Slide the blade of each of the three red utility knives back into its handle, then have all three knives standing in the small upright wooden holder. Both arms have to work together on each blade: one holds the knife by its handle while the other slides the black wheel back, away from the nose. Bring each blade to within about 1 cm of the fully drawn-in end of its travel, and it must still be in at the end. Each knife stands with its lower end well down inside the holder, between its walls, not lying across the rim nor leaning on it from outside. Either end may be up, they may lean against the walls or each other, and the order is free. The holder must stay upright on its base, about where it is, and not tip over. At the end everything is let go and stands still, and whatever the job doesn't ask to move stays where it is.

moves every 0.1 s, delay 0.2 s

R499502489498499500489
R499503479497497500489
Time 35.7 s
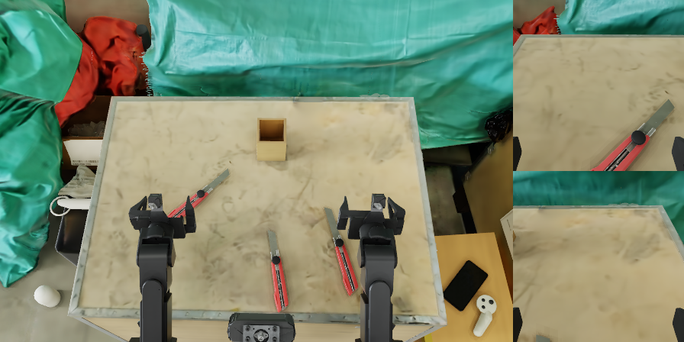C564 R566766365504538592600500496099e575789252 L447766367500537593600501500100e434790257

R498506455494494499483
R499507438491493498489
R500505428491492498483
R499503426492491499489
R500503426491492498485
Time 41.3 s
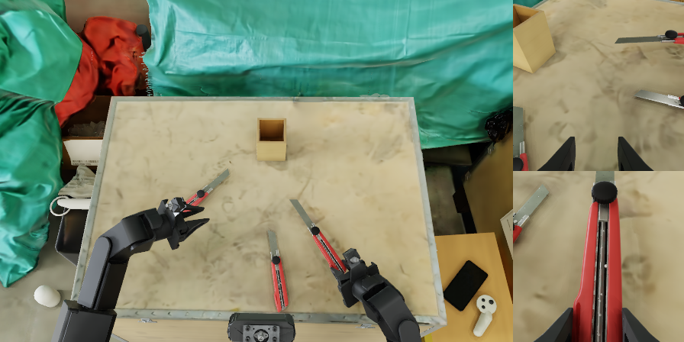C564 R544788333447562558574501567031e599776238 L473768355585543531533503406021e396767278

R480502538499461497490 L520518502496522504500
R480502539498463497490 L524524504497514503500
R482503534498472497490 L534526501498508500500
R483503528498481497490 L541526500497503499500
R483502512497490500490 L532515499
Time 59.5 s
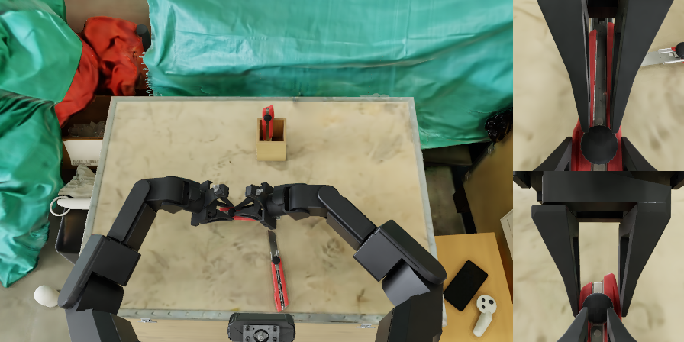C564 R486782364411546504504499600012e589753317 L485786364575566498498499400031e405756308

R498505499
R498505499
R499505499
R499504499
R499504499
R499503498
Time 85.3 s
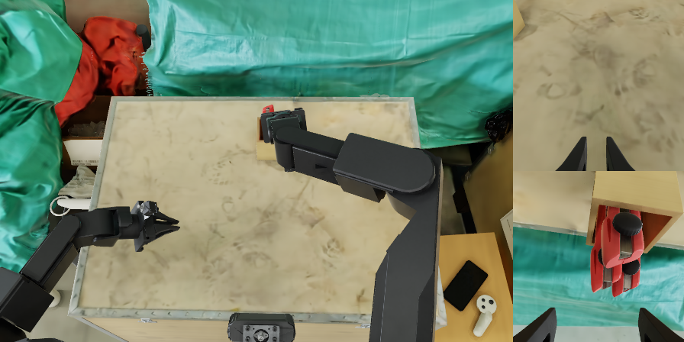C564 R517753409499577564401508490056e569684339 L454770350584550520523500403013e371728282

R497487468500496501500
R497494482
R499496492
R501495498
R501495499
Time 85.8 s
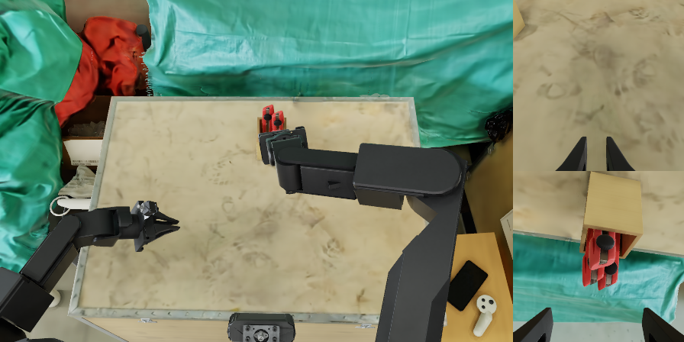C564 R515750396496577564401507486058e576680337 L454770350584550520523500403013e371728282

R501495499
R501495499
R501496499
hold
hold
hold
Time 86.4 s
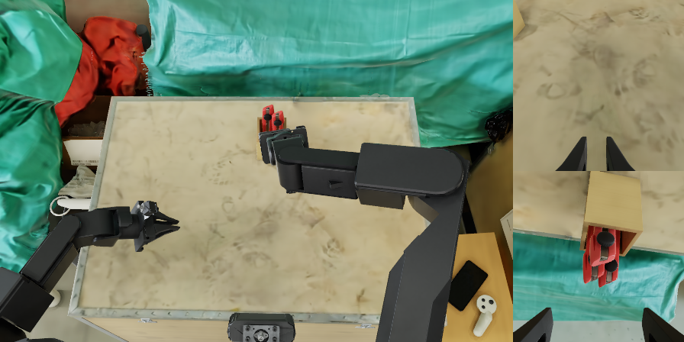C564 R516749396496577564401506486058e576679337 L454770350584550520523500403013e371728282

hold
hold
hold
hold
hold
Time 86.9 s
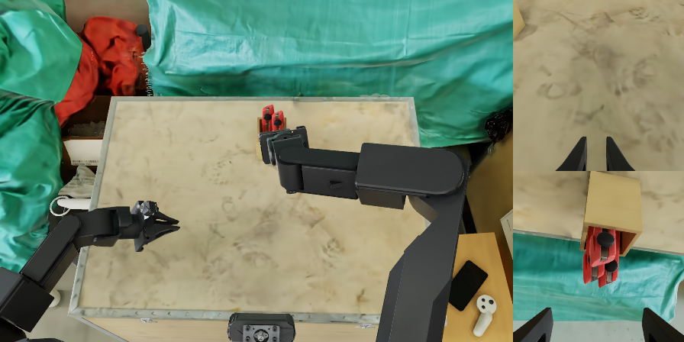C564 R516749396496577563401506486058e576679337 L454770350584550520523500403013e371728282

hold
hold
hold
hold
hold
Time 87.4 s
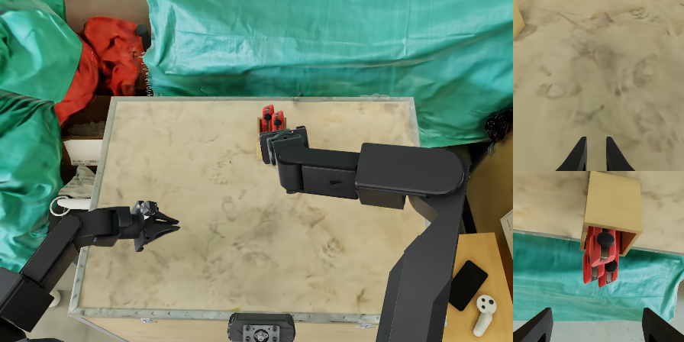C564 R516749396496577563401506486058e576679337 L454770350584550520523500403013e371728282

hold
hold
hold
hold
hold
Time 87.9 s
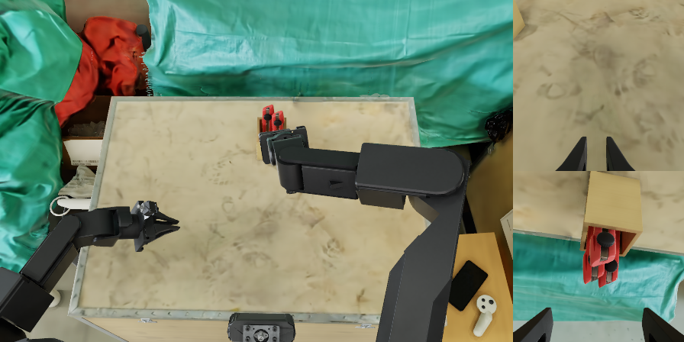C564 R516749396496577563401506486058e576679337 L454770350584550520523500403013e371728282

done
